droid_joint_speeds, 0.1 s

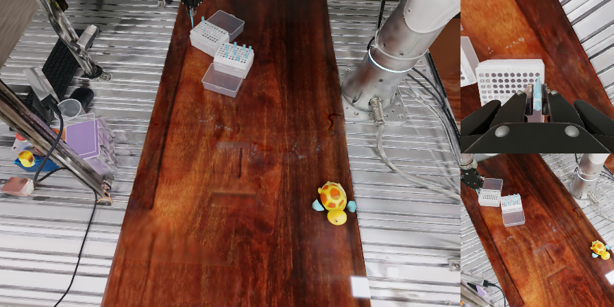R joints -18 -27 10 102 -6 39 -62, 588 -200 131, 0 0 -100, 84 -54 0, 9. Camera 399 597 691, 4 -45 -89, -100 -7 0

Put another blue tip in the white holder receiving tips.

[0.00, -0.02, 0.00, 0.02, -0.01, 0.05, 0.01, 1.00]
